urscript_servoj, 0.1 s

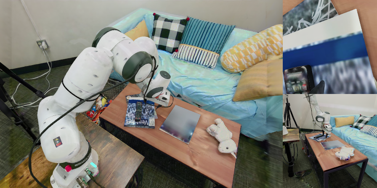R joints -25 41 15 -120 6 156 9, 536 -66 493, -4 17 -98, 26 -95 -18, 80. Camera -65 -383 1369, 57 37 -73, 56 -83 1
servoj([-0.4428, 0.7208, 0.2695, -2.0882, 0.1066, 2.7291, 0.1594])
rq_move(0)

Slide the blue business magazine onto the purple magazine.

servoj([-0.4331, 0.5917, 0.2567, -2.1486, 0.0951, 2.6788, 0.1915])
